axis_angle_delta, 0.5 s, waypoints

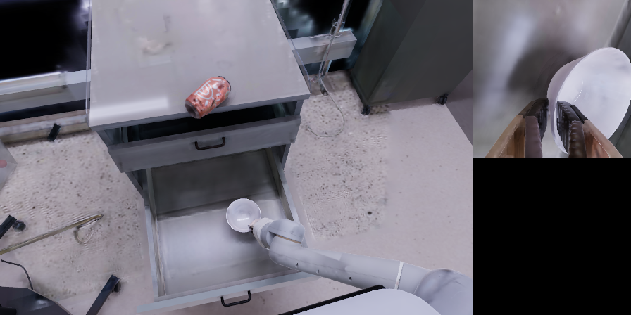R 463 -151 -430, 48 21 -86, 78 34 52, 7. Camera 157 -10 672, 47 -13 -87, -26 -97 0

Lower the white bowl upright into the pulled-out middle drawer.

position: 0.0 -0.1 -0.7; rotation: -0.12 0.73 -0.67 0.3; gripper: 4.6
